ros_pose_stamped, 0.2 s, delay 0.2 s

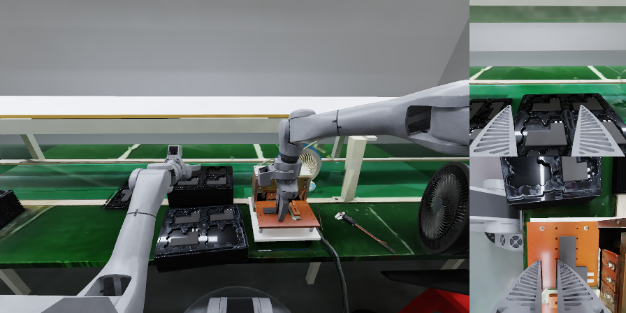R 298 -150 134, 0 0 -100, 100 3 0, 27. L 520 249 212, 91 3 -42, 3 -100 -1, 119. Base. Camera -240 27 657, 89 -1 -46, 0 -100 1
right_pose: {position: {x: 0.2976, y: -0.1496, z: 0.1337}, orientation: {x: 0.697, y: 0.717, z: 0.002, w: 0.001}}
right_gripper: {position: 0.0271}
left_pose: {position: {x: 0.5199, y: 0.2486, z: 0.2116}, orientation: {x: -0.843, y: -0.009, z: -0.537, w: 0.013}}
left_gripper: {position: 0.1192}
base: {forward: 0.0000, left: 0.0000, turn_left: 0.000}

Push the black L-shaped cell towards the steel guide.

right_pose: {position: {x: 0.2947, y: -0.1497, z: 0.1325}, orientation: {x: 0.697, y: 0.717, z: 0.000, w: -0.002}}
right_gripper: {position: 0.0561}
left_pose: {position: {x: 0.5199, y: 0.2486, z: 0.2114}, orientation: {x: -0.843, y: -0.009, z: -0.537, w: 0.013}}
base: {forward: -0.0002, left: -0.0002, turn_left: 0.000}
